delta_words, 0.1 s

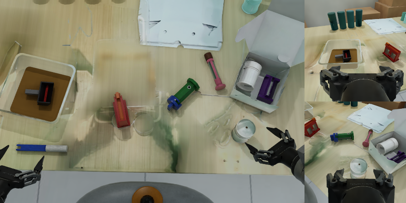R 307 1136 277, -41 70 58, 82 0 58, 79. L -343 1076 223, 23 56 79, 96 1 -28, 102. Camera 1251, 0 95 32, 100 0 0

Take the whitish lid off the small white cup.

R down 4 away 3 ccw 1 open 1
